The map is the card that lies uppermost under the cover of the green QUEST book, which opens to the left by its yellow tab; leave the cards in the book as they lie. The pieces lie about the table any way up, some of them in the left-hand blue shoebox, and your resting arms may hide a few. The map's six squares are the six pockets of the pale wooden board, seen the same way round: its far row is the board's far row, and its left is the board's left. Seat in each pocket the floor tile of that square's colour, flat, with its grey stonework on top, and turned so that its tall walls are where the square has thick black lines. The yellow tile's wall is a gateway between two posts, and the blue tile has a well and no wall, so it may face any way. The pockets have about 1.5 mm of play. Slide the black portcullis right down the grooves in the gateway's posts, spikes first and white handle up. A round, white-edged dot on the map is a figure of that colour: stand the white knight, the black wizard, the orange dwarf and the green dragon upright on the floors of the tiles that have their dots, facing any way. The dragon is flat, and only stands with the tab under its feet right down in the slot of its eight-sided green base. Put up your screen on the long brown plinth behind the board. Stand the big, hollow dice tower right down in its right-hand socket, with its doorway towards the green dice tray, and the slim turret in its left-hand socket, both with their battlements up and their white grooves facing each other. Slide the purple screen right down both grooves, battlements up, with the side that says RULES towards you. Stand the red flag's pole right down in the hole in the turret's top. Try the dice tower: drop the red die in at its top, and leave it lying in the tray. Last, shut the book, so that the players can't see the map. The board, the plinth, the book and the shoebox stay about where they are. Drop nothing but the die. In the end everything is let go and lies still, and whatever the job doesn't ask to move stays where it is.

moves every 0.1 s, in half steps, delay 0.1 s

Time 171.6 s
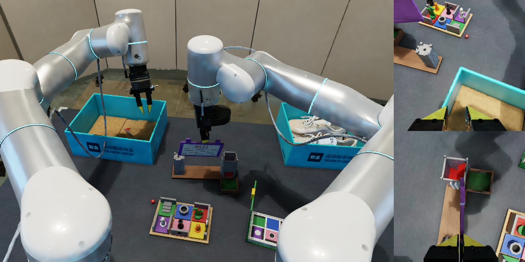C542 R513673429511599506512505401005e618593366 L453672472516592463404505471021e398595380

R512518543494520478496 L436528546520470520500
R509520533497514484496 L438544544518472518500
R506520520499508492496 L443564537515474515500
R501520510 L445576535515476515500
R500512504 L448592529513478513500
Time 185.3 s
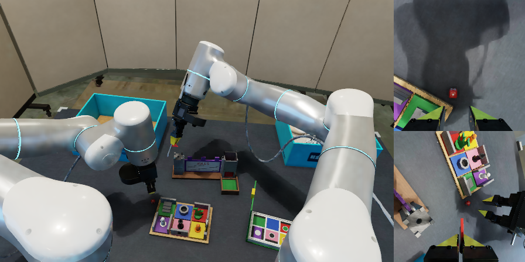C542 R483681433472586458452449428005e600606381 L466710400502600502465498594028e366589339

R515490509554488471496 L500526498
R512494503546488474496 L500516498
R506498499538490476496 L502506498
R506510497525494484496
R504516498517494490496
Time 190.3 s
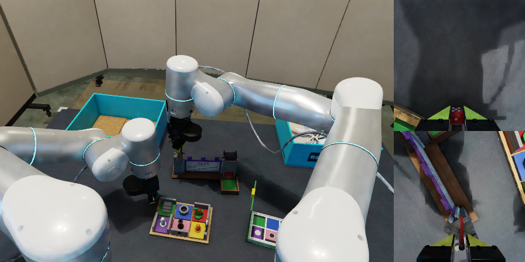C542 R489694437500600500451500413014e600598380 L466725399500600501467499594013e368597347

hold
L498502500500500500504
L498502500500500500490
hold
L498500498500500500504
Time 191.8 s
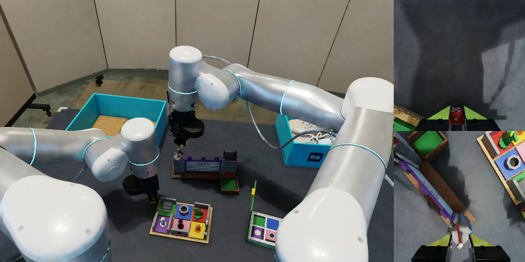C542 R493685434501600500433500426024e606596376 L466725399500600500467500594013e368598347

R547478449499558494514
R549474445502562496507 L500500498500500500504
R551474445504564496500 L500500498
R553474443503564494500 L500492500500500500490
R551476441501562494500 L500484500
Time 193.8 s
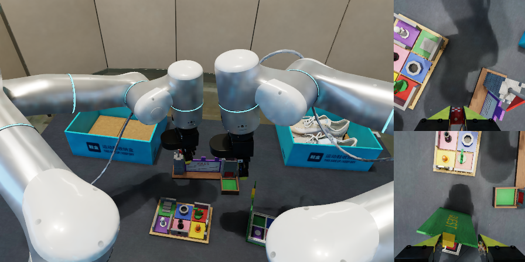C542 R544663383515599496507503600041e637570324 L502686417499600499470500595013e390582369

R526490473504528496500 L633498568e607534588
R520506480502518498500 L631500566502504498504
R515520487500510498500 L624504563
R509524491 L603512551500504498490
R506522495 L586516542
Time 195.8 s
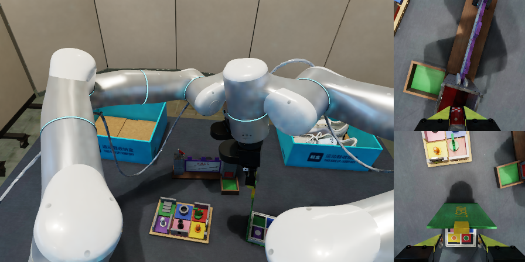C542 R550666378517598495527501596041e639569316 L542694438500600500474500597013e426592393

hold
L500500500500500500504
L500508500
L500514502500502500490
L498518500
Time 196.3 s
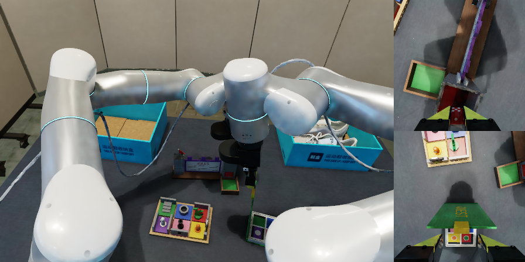C542 R550666378517598495527501596041e639569316 L542694438500600500474500597013e427592393

L498516500500500500504
L498510500
L498504500500500500490
hold
L500500500500500500504
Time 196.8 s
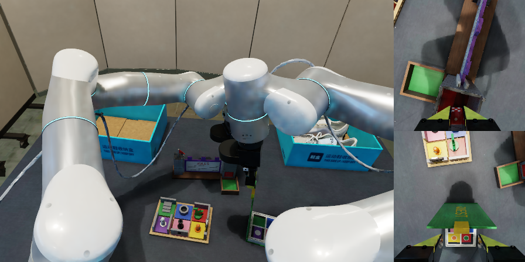C542 R550666378517598495527501596041e639569316 L542697438500600500475500597013e427593394

hold
L500500500500500500514
L500500500500500500509
hold
hold
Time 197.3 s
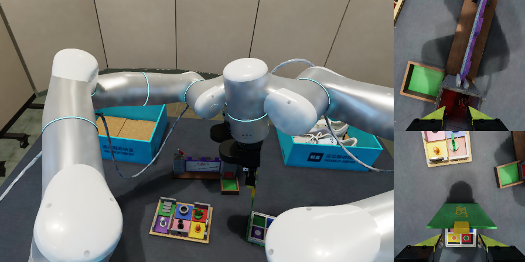C542 R550666378517598495527501596041e639569316 L542697438500600500475500597023e427593394

hold
hold
L500492500
L500484500
L496464500
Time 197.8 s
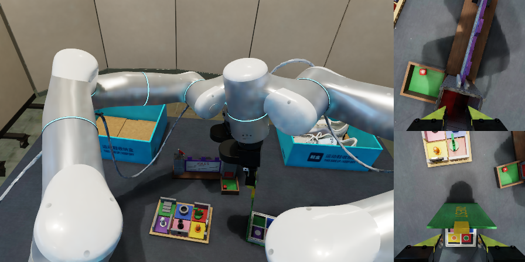C542 R550666378517598495527501596041e639569316 L542697437499600500475500597022e426592393

L490450501
L472452499
L455460492
L424466485
L406466481
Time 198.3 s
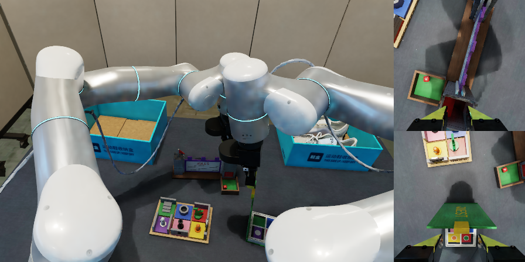C542 R550666378517598495527501596041e639569316 L535688436499600500475500597022e418590389

L381468475
L369474470
L360480467
L360484465
L360486465e390504400
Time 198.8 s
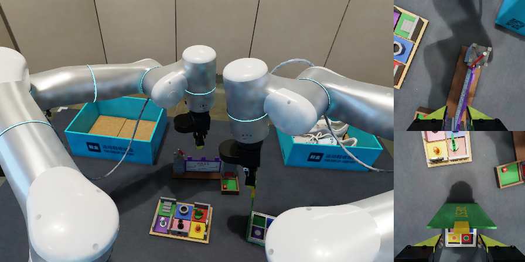C542 R550666378517598495527501596041e639569316 L506681431500600500476499597022e394585374

L360486465e395510391
L364484467
L362484467
L377484469
L389484472
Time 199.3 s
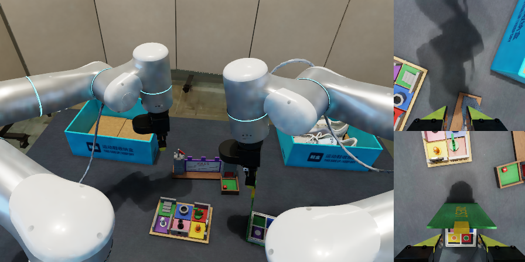C542 R550666378517598495527501596041e639569316 L473677424499600500476500597022e372585349

L414486478
L430488482
L457492488
L471496491e485512471
L487498495e491512485
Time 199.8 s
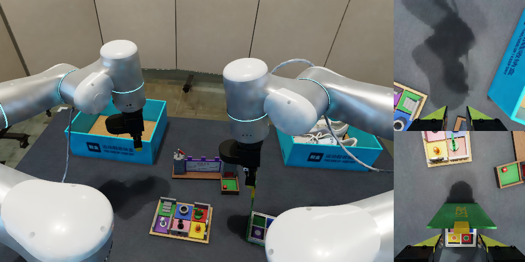C542 R550666378517598495527501596041e639569316 L455674419499600500475500597022e364585332

L496498498
hold
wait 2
R500506500
R502514500
R504532498
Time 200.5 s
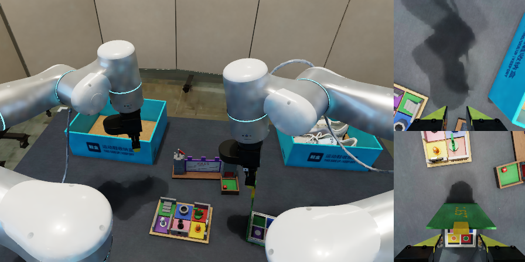C542 R550666378517598495527500596041e639569316 L454674419500600500475500597022e363586330

R506544497
R507548493
R507544493
R505532493
R503520494
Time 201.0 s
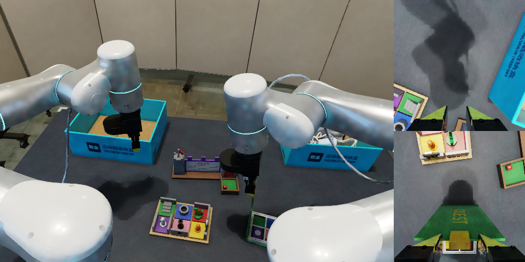C542 R552676378517598495527500596041e640572318 L454674419500600500475500597022e363586330

R502510498500500500479
R502504498500500500479
R500500500500500500488
hold
hold
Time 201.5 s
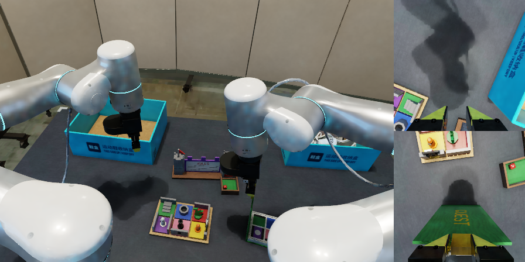C542 R552678377517598495527500596024e641573317 L454674419500600500475500597022e363586330

hold
R500500500500500500506
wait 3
R504500498
R508498497
R520496494502502502500
R527496491
R539498488503500506500
R545500488503500508500
R559506482503504508500
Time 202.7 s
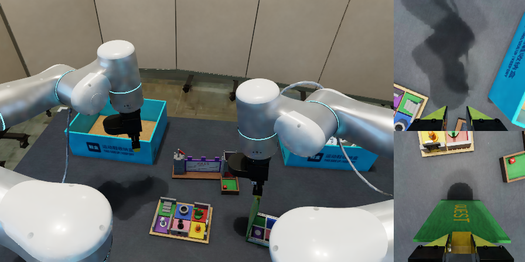C542 R558677376514599496526500597024e644576307 L454674419500600500475500597022e363586330

R564512480503502508500
R566518478501502510500
R566524478501504510500
R564530480503504510500
R560534478503504510500
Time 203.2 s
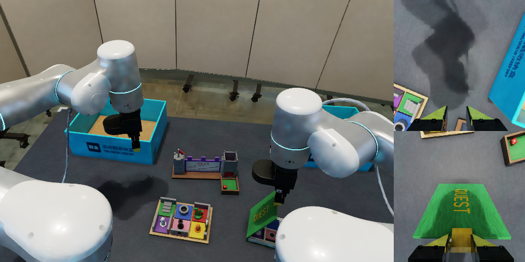C542 R574681372507600498525500597024e647586280 L454674419500600500475500597022e363586330

R558540478501504510500
R556544479501504510500
R550550479501504510500
R548554479501504510500
R543558482501504510500
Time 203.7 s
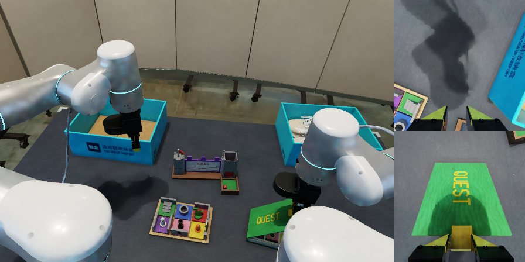C542 R588691368499600501526499597024e645598258 L454674419500600500475500597022e363586330

R541562482501504510500
R535564485501502510500
R531568485501504510500e487522469
R525570488499504510500e490516481
R525572484499502510500
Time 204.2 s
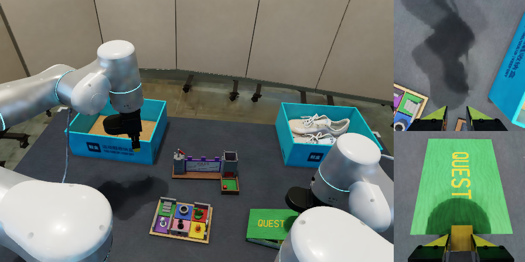C542 R596706366491600504526498596024e641608247 L454674419500600500475500597022e363586330

R517566488501502510500
R511558491499504508500e500514500
R505546493499502506500e507496513
R501538494
R500528496
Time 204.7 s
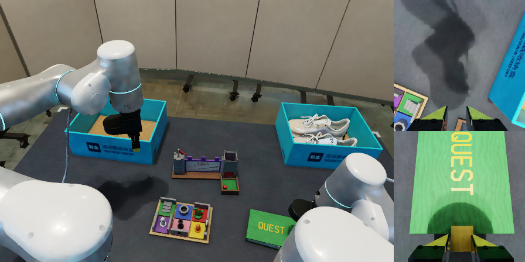C542 R599719364485599505527499596024e641612246 L454674419500600500475500597022e363586330

R500518498500500502500
R500508498e503484508
R500504498e505480510
R501504494
R502504496
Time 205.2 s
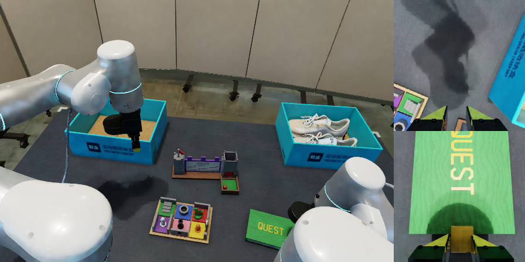C542 R599722365484598506527499596024e642611247 L454674419500600500475500597022e363586330

R502504496
R502504496
R500504496
R500502496
R502502496
R502504496
R500504496
R500502496
R502502496
R502504496498500500514
R500502496498500500512
R500500500500500500507
hold
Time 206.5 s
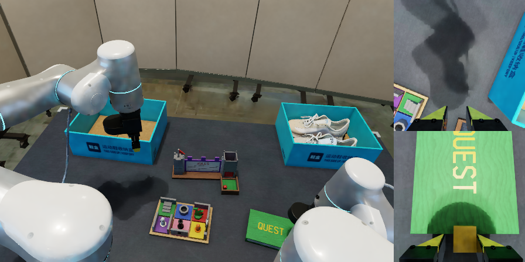C542 R599722364483599505527500596035e642611248 L454674419500600500475500597022e363586330

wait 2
R502492500
R502482500
R505462506
R505446510e501438516
R507436531499500494507e512426545
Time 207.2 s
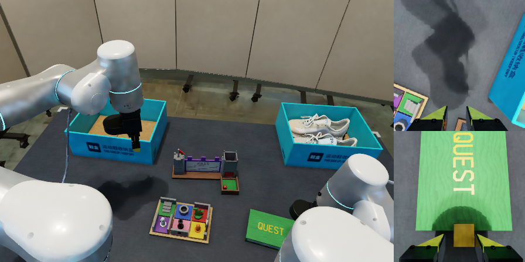C542 R599717364483598505528500596035e642607249 L454674419500600500475500597022e363586330

R506440546497498488507
R503426572497496486500
R508412588497498486500
R513412593499498486500
R512420587499500486500
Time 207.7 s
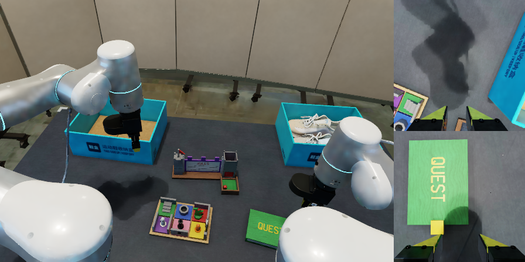C542 R600699378491600501528502596041e645591265 L454674419500600500475500597022e363586330

R511434571499500488500
R507446558501498490500
R508464537499500494500
R504478526500500496500
R505490514
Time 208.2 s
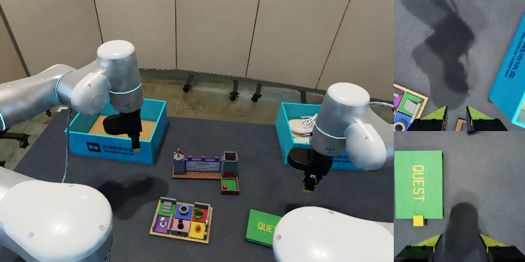C542 R602686392499600500528501596041e646581280 L454674419500600500475500597022e363586330

R502496504
hold
hold
hold
hold
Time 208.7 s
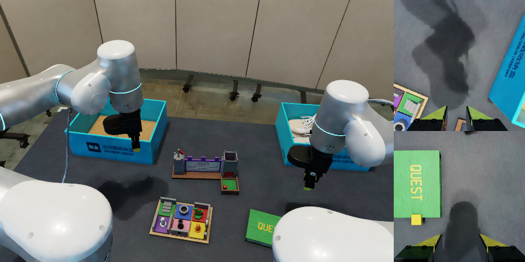C542 R602685393500600500528500596041e646580281 L454674419500600500475500597022e363586330

hold
hold
hold
hold
hold
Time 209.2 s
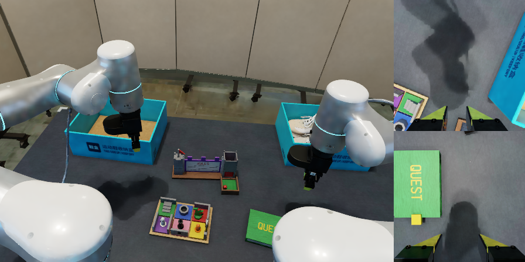C542 R602685393500600500528500596041e646580281 L454674419500600500475500597022e363586330

hold
hold
hold
hold
hold
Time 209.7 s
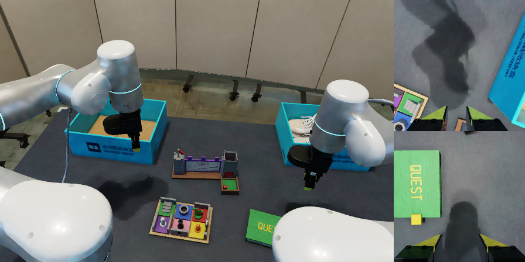C542 R602685393500600500528500596041e646580281 L454674419500600500475500597022e363586330

done
